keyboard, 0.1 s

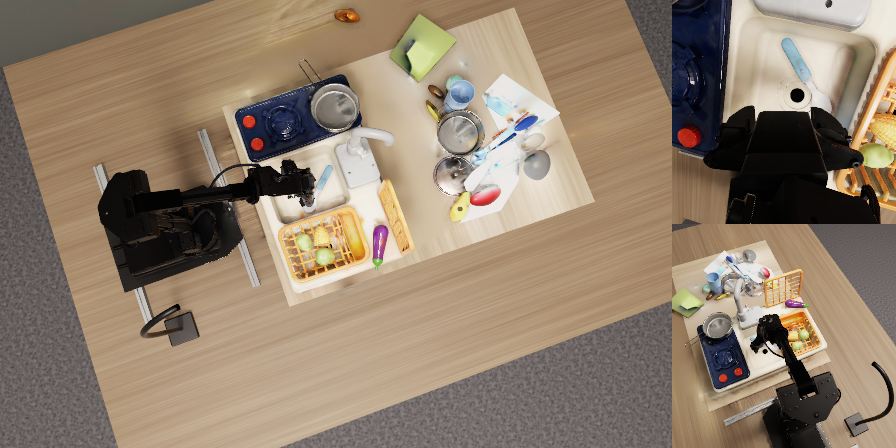R -61 1115 215, 3 98 20, 52 16 -84, 56. Camera 1243, 1 99 12, 100 -1 0

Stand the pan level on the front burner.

> d2 r5 w9 k1 q4
